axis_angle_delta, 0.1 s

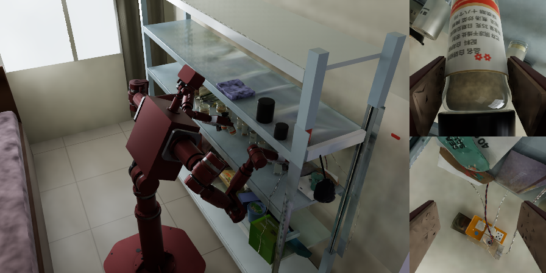R 671 -363 125, 86 -15 -49, -13 86 -49, 58. L 582 113 114, 87 -8 -48, -16 89 -43, 40. Base. Camera -419 -1361 1245, 41 72 -56, 87 -49 0

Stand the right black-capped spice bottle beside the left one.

right position: 0.0 0.0 0.0; gripper: 5.8
left position: 0.6 0.4 -1.5; rotation: 0.86 0.03 -0.52 19.2; gripper: 2.7
